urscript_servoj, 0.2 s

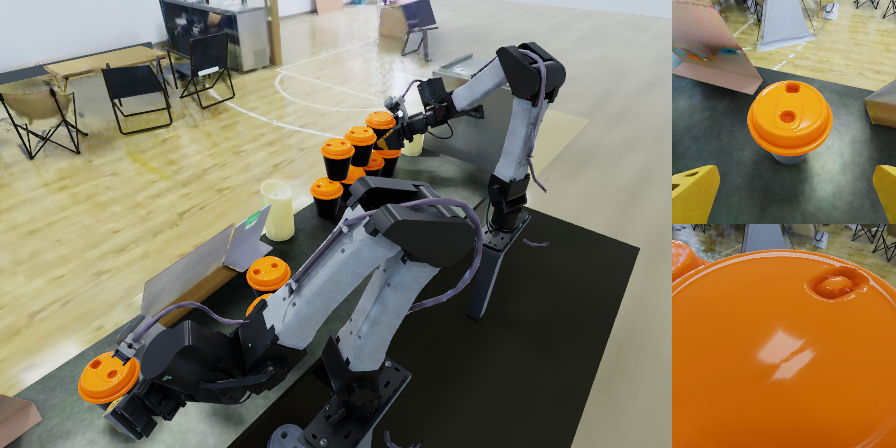R joints -21 91 45 7 -46 -31, 405 -333 140, 76 48 -43, 54 -84 1, 69. L joints 60 68 21 13 35 20, 238 528 120, 84 30 -45, 34 -94 1, 93. Camera -196 606 663, 51 -61 -61, -77 -64 0
servoj([-0.3579, 1.5807, 0.7918, 0.1158, -0.7973, -0.5332]) # right
rq_move(67) # right
servoj([1.0385, 1.1869, 0.3713, 0.2355, 0.6190, 0.3418]) # left
rq_move(4) # left

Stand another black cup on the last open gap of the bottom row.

servoj([-0.3483, 1.5870, 0.7732, 0.1118, -0.7810, -0.5357]) # right
rq_move(73) # right
rq_move(1) # left
